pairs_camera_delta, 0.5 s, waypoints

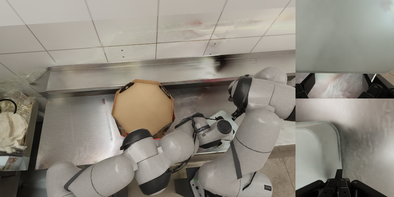R 574 139 1194, -15 68 72, 83 -31 46, 0. L 392 246 1142, 12 34 93, 55 76 -34, 88. Camera 1213, -1 -42 -91

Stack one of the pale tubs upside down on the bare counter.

R: position x=-25 y=+25 z=+20 rotation rx=-1.6 ry=-2.5 rz=+0.7 grip=-1 | L: position x=+32 y=-13 z=+20 rotation rx=+2.6 ry=+3.7 rz=-2.8
